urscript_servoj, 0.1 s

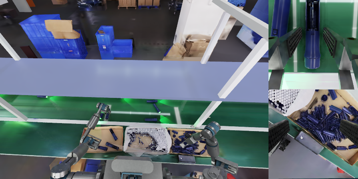R joints 142 -47 -94 -116 72 140 1, 334 -410 217, 20 6 -98, 59 -80 7, 92. L joints -132 -92 110 -56 -6 78 -18, 701 352 29, 34 -1 -94, -1 -100 0, 42. Camera -58 -16 1302, 67 4 -74, 4 -100 -1
servoj([2.4714, -0.8181, -1.6370, -2.0317, 1.2555, 2.4443, 0.0168]) # right
rq_move(4) # right
servoj([-2.3044, -1.6134, 1.9173, -0.9742, -0.0966, 1.3604, -0.3145]) # left
rq_move(140) # left

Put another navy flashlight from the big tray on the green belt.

rq_move(2) # right
servoj([-2.3053, -1.6103, 1.9145, -1.0309, -0.0985, 1.4199, -0.3161]) # left
rq_move(135) # left
